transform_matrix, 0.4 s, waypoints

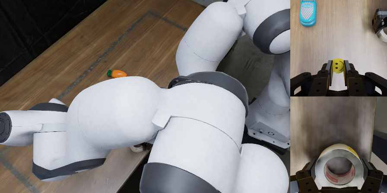R 351 136 22, -2 0 -100, -100 -1 2, 63. L 509 267 170, 0 -45 -89, -100 -1 0, 16. Camera 110 414 986, 31 -42 -86, -81 -59 0
right matrix: 0.007 -1.000 -0.017 0.351 -1.000 -0.007 0.000 0.136 0.000 0.017 -1.000 0.022; gripper: 0.063
left matrix: 0.007 -1.000 0.000 0.509 -0.891 -0.006 -0.455 0.267 0.455 0.003 -0.891 0.170; gripper: 0.016

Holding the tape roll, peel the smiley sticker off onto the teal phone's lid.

right matrix: 0.006 -1.000 -0.003 0.358 -1.000 -0.006 0.009 0.136 -0.009 0.002 -1.000 0.021; gripper: 0.023
left matrix: 0.006 -1.000 0.004 0.509 -0.890 -0.008 -0.455 0.267 0.455 -0.001 -0.890 0.172; gripper: 0.000
